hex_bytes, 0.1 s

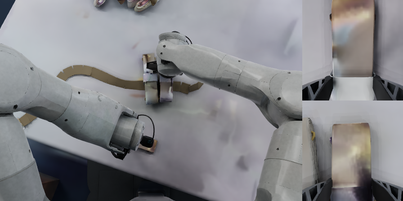R 63 837 314, 1 98 18, 100 0 -5, 45. L -71 846 75, 0 100 0, -32 0 -95, 43. Camera 869, 0 97 24, 100 0 0

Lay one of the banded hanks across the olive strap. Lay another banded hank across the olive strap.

82082376E8017F97FEFE77F87D5778800800800FFF
